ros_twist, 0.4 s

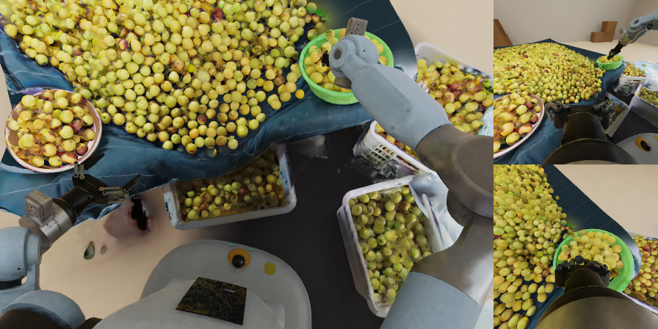R 742 -161 485, 50 0 -87, -1 -100 0, 27. L 301 316 573, 78 -25 -58, -30 -95 0, 104. Camera 175 -23 1357, 24 5 -97, 21 -98 0

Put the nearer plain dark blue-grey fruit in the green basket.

right_twist: {linear: {x: -0.001, y: 0.000, z: -0.003}, angular: {x: 0.00, y: 0.00, z: 0.00}}
right_gripper: {position: 0.022}
left_twist: {linear: {x: 0.000, y: 0.000, z: 0.000}, angular: {x: 0.00, y: 0.00, z: 0.00}}
left_gripper: {position: 0.104}
